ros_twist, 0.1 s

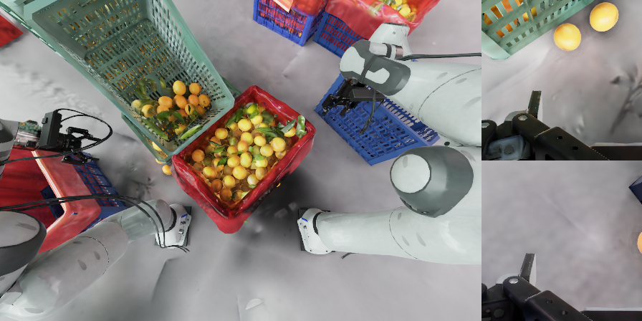R 501 -414 253, -30 9 -95, -8 99 12, 87. L 286 636 294, 10 -44 -89, -98 -20 -1, 87. Camera 67 -2 915, 29 3 -96, 3 -100 -2

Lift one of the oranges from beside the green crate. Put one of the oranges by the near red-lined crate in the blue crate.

right_twist: {linear: {x: -0.007, y: 0.111, z: -0.089}, angular: {x: -0.02, y: 0.30, z: -0.43}}
right_gripper: {position: 0.088}
left_twist: {linear: {x: 0.045, y: -0.093, z: -0.104}, angular: {x: -0.21, y: 0.05, z: 0.41}}
left_gripper: {position: 0.087}
